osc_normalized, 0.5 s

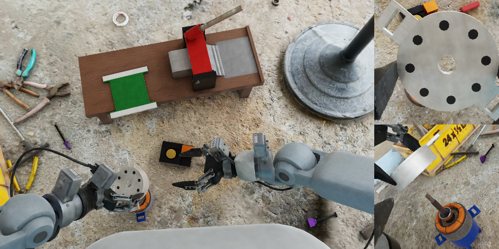R 276 26 255, 5 95 -30, 84 -20 -51, 101. L 243 143 254, 31 -54 -79, -64 -73 25, 86. Camera 104 7 1197, 29 -2 -96, -5 -100 0

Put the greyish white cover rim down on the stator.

[-0.109, 0.011, -0.021, -0.116, -0.413, 0.195, -1.00, -0.077, 0.041, -0.182, 0.447, 0.108, -0.048, 0.12]
